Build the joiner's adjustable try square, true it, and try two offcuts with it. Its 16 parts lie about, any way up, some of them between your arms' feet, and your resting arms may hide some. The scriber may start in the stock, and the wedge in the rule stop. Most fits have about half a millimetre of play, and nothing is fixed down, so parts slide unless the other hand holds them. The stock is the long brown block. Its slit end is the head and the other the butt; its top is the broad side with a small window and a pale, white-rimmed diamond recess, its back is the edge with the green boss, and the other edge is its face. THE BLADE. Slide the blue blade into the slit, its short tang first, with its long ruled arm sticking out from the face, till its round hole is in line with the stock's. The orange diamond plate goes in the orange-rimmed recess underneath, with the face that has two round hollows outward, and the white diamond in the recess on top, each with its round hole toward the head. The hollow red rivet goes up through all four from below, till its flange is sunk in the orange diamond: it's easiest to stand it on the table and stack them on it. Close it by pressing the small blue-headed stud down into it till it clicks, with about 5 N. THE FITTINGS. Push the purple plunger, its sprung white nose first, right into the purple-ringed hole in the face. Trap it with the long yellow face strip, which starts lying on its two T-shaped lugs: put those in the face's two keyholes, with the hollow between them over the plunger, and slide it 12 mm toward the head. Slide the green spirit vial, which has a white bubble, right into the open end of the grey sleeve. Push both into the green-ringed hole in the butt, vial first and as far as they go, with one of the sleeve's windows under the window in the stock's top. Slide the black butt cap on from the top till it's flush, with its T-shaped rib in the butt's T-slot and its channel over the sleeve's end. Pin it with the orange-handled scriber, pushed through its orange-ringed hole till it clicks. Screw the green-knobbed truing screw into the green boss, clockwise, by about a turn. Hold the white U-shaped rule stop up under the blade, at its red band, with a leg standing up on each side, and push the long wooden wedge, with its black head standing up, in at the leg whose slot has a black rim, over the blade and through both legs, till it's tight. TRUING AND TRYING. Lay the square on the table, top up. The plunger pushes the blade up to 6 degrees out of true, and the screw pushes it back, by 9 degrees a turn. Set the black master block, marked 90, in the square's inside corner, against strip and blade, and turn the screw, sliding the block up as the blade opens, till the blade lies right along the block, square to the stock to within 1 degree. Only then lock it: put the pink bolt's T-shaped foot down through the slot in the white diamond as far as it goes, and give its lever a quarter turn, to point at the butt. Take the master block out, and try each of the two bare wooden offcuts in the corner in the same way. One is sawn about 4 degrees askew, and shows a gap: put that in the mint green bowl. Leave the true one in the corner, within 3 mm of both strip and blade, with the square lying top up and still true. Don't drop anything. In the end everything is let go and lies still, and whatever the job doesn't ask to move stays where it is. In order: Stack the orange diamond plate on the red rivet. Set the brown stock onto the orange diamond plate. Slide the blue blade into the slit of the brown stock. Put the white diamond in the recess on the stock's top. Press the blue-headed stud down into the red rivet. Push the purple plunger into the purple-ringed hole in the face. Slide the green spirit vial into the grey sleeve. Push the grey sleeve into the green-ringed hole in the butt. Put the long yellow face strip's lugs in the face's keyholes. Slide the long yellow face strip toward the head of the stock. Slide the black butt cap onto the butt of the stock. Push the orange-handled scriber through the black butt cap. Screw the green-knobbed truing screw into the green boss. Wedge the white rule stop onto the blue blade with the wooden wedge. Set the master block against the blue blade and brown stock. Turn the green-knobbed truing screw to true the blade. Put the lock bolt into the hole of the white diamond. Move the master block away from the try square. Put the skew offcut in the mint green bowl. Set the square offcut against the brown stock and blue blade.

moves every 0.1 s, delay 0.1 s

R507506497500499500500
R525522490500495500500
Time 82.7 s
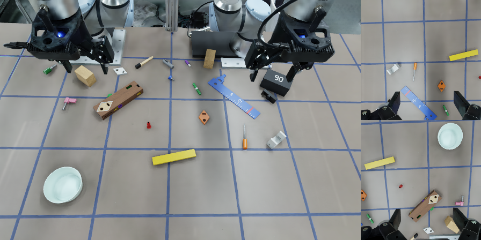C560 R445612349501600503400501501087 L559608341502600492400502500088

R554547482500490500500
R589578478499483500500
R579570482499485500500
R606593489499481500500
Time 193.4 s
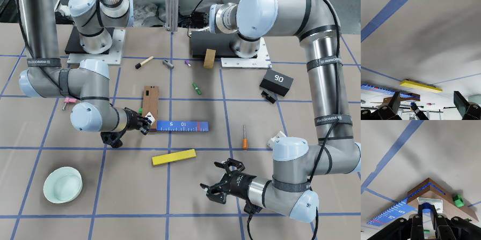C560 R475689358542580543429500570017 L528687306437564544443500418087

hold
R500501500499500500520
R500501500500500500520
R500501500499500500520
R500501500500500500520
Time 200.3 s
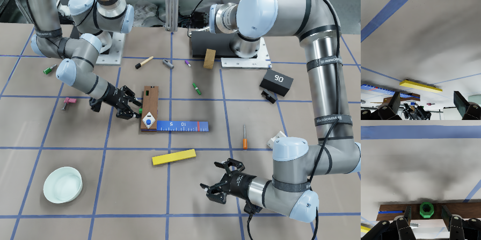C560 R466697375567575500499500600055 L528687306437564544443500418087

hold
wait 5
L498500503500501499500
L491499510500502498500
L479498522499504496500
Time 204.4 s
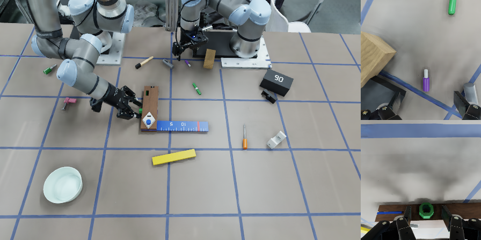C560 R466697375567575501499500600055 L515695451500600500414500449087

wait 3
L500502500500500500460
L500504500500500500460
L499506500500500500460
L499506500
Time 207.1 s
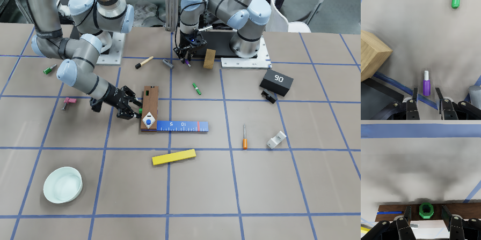C560 R466697375567575501499500600055 L515700451500600500414500449032

hold
L500500499500499500468
L500500499500499500468
L500500499500499500468
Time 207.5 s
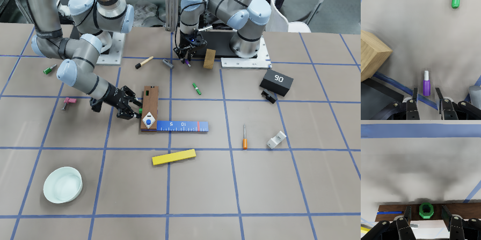C560 R466697375567575501499500600055 L515700451500600500414500449032

hold
L500500500500500500484
L500500500500500500489
L499500500500500500489
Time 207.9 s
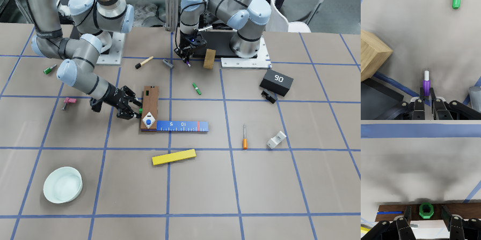C560 R466697375567575501499500600055 L514700451500600500414500448011

L499500500500500500489
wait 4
L500485500
L500470500
L500455500
L500446500
L500456501
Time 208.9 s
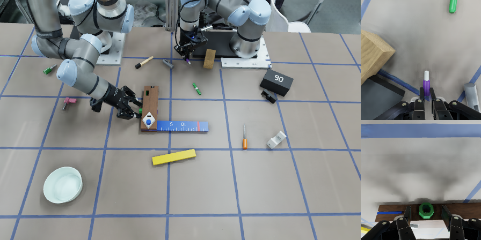C560 R466697375567575501499500600055 L514695451500600500414501448011

L500468501
L500481501
L500490501
L500495500
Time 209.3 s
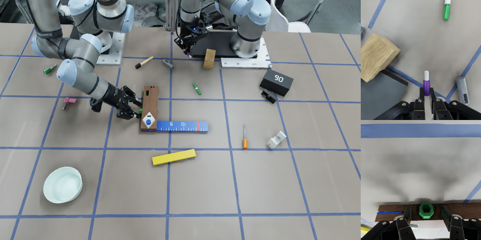C560 R466697375567575501499500600055 L515686451500600500414500448011

L500498500
hold
hold
hold
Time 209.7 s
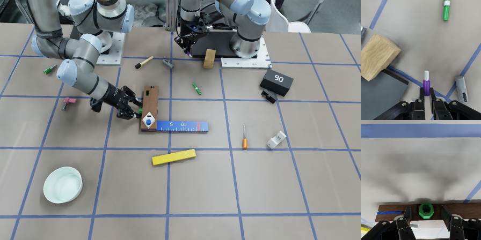C560 R466697375567575501499500600055 L515685451500600500414500449011

hold
L499500499
L499500498500502500490
L497500495500505500490
L495499492500508500490
L494499488500511500490
L492498484500514500490
L490498480500517500490
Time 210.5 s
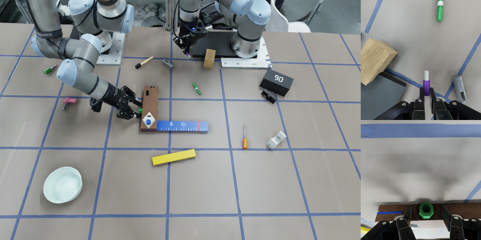C560 R466697375567575501499500600055 L513685449500600500410500455011

L488498476500520500490
L487498473500523500490
L486498469500526500490
L485498466500529500490
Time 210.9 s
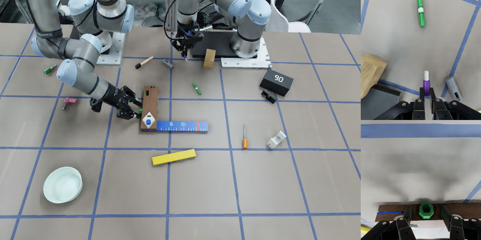C560 R466697375567575501499500600055 L510684443500600500404500472011

L484499463500531500490
L484500460500533500490
L483501458500534500490
L483502456500536499490
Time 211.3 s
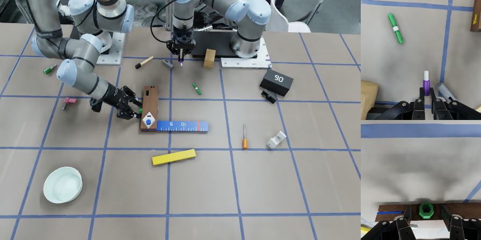C560 R466697375567575501499500600055 L507684436500600500400500494011

L484503453500537499490
L484504451500538499490
L485506450501539500490
L486507448501539500490
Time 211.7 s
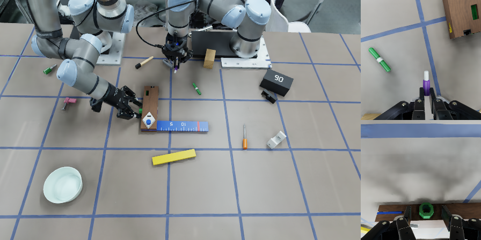C560 R466697375567575501499500600055 L503685425501600499403501525011

L487508448501539500490
L488509447500539500490
L490510447500539500490
L491512447500539500490
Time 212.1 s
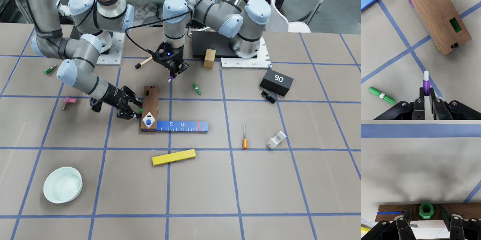C560 R466697375567575501499500600055 L499686412501600500417501555012

L492513448500539500490
L493514448500538500490
L494514450500537500490
L496515451500535500490
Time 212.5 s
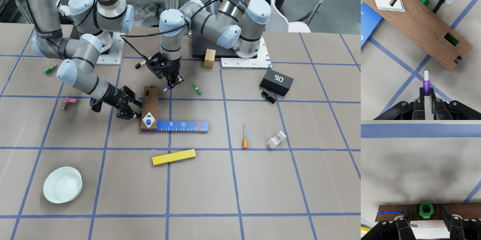C560 R466697375567575501499500600055 L497690398501600499442501582012

L497515454500534500490
L498515456501532500490
L499515459501530500490
L500514462501527500490
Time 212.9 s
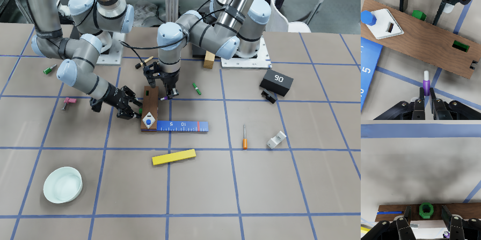C560 R466697375567575501499500600055 L496693389501600499464501593012

L500513465500525500490
L501512469500522500490
L501511473500519500490
L501510478500516500490
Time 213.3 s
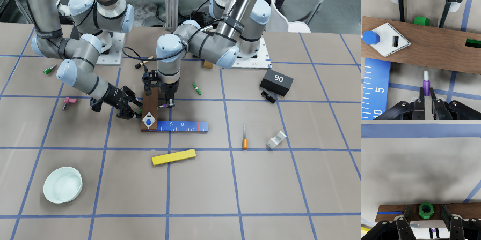C560 R466697375567575501499500600055 L495696380500600499485501599012

L501508482500513500490
L501506487500509500490
L501504492500506500490
L501502495500503500490
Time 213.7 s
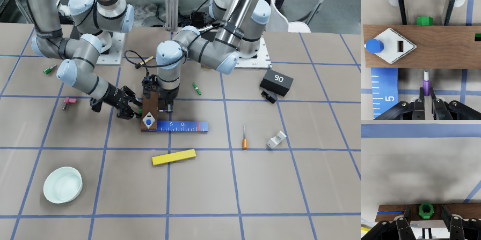C560 R466697375567575501499500600055 L495698375500600499498501600012

L501501497
hold
hold
hold
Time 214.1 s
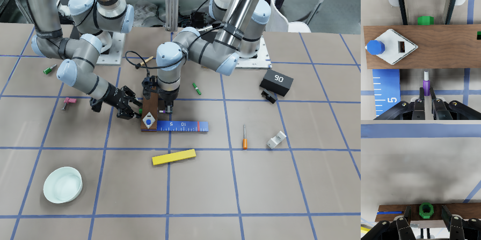C560 R466697375567575501499500600055 L496698375500600499499501600012

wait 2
L499500501
L498500501
L497500501
L496500501
L496500501
L495500500
L495500500
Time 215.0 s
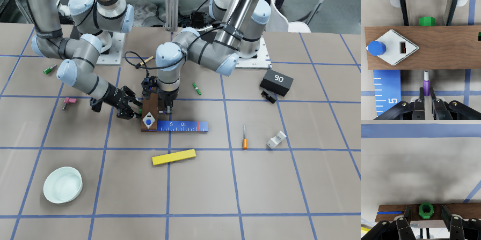C560 R466697375567575501499500600055 L495698375500600499499501600012

L495500500
L495500501
L495500501
L495500501501500499490
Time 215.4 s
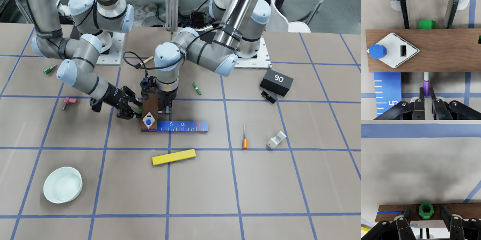C560 R466697375567575501499500600055 L494698374500600499499501600012

L496500501
L496500501
L496500501
L495500501
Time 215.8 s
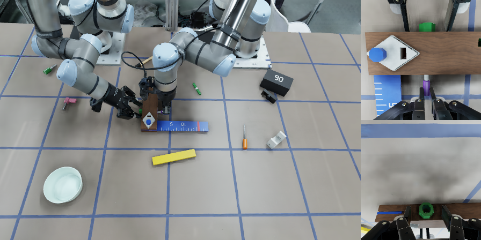C560 R466697375567575501499500600055 L493698374501600500499500600012

L495500501
L495500500
L495500500
L495500500
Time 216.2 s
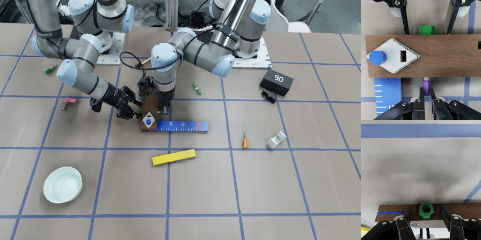C560 R466697375567575501499500600055 L492698374501600500499500600012

L495500501
L495500501
L496500501
L496500501
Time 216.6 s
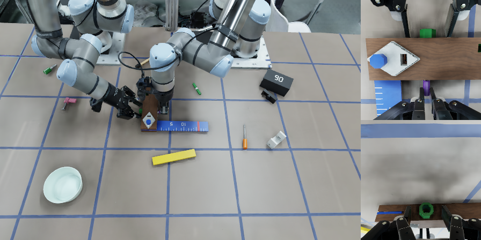C560 R466697375567575501499500600055 L491698374501600500499500600012

L496500501
L495500501
L495500501
L495500501
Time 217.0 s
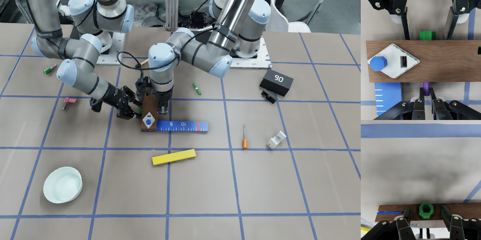C560 R466697375567575501499500600055 L490698374501600500499500600012

L495500501
L495500501
L495500501
L495500500
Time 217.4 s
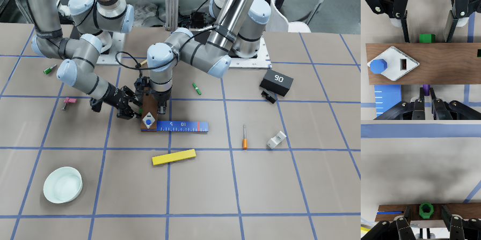C560 R466697375567575501499500600055 L489698374501600500499500600012

L495500500
L495500500
L500500500
L500500500
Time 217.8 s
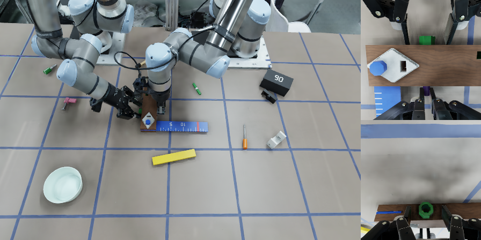C560 R466697375567575501499500600055 L488698374501600500499500600012

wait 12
L499500501
L499499502
L498499502
L497499502
L496499502
L495499502
L495499502
L496500501
L497500500
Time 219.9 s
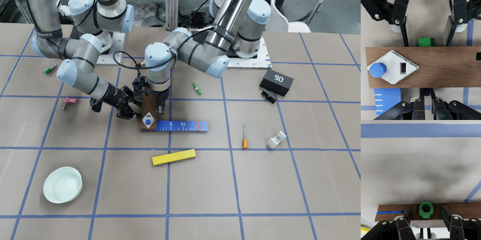C560 R466697375567575501499500600055 L487698375501600500499500600012

L498500500
hold
hold
hold
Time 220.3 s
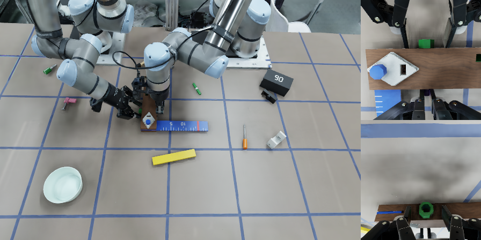C560 R466697375567575501499500600055 L487698375501600500499500600012

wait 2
L500500500500500500514
L500500500500501500511
L500500500500500500511
L500500500500500500511
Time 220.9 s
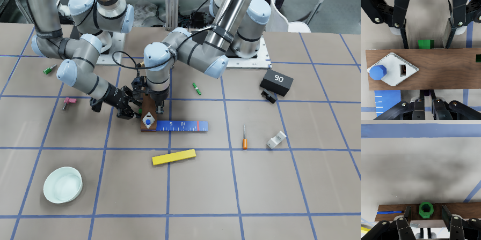C560 R466697375567575501499500600055 L487698375501600500499500600020

L504500500
L508500500
L511500501
L514500501
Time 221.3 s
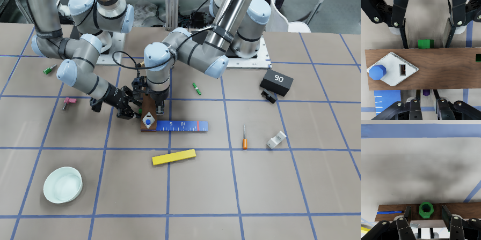C560 R466697375567575501499500600055 L488698375501600500499500600022

L511499500500500500478
L508499500500500500478
L505499500500500500478
L503499500
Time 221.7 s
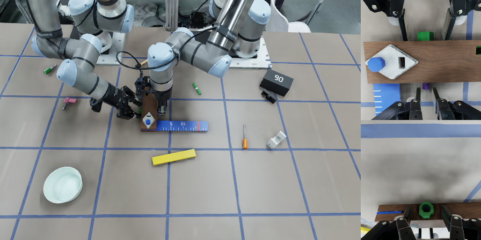C560 R466697375567575501499500600055 L490698375501600500499500600014

L498499500499500500493
L494499500
L490500499
L487500500
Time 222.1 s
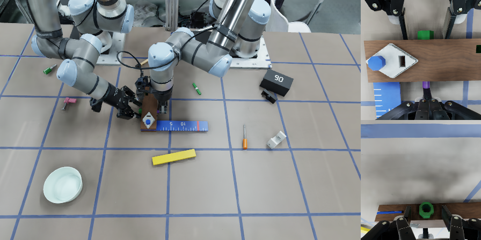C560 R466697375567575501499500600055 L490698375501600500499500600000

L488500499
L491501500
L495501500
L497501500
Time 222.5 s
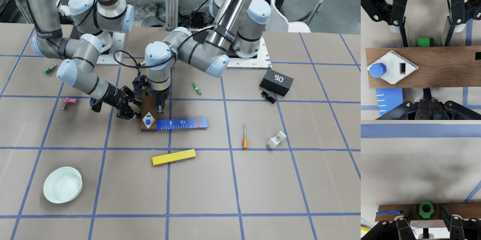C560 R466697375567575501499500600055 L487698375501600499499501600000

L499497500
L501493500
L502490500
L503486500
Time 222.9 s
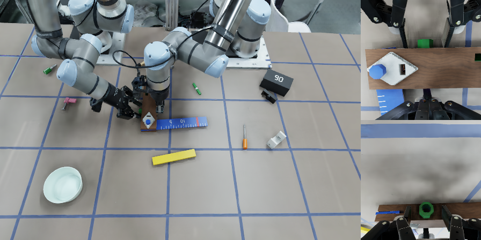C560 R466697375567575501499500600055 L487697375501600500499500600000

L503484499
L504484499
L504483499
L504483499
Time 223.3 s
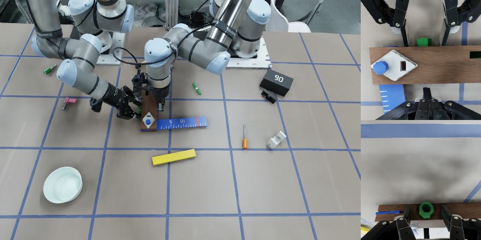C560 R466697375567575501499500600055 L488694375501600500499500600000

L503482499500500500540
L502481499500500500540
L502480499500500500540
L501479499500500500540
